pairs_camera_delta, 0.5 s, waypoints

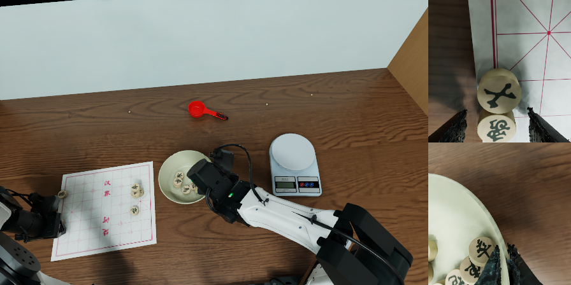R -1 95 767, -14 -20 97, 98 14 17, 8. L -474 262 773, 4 45 89, 99 -12 2, 39. Camera 813, -2 -50 -87

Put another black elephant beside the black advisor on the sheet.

R: position x=+0 y=+0 z=+0 rotation rx=+0.0 ry=-0.1 rz=+0.1 grip=-8 | L: position x=-5 y=-33 z=-38 rotation rx=+4.8 ry=-5.1 rz=+2.7 grip=+1
